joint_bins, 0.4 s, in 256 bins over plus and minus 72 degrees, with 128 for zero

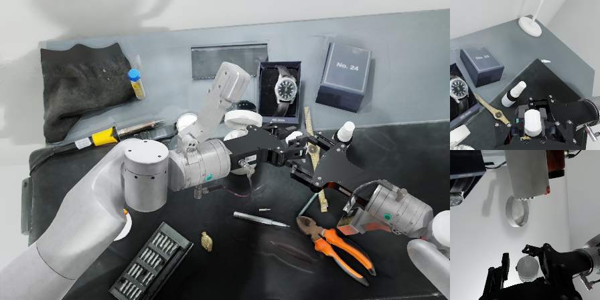R joints -16 61 -19 -114 -126 11 -21, 394 -127 154, 64 77 -7, -76 64 13, 48. L joints -34 27 48 -107 -82 44 9, 406 -115 184, 28 -87 -40, -72 -47 51, 20. Camera 113 21 1066, 31 -3 -95, -10 -100 0

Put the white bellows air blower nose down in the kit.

104 145 142 125 147 141 122 180 129 132 128 123 132 128 130 51
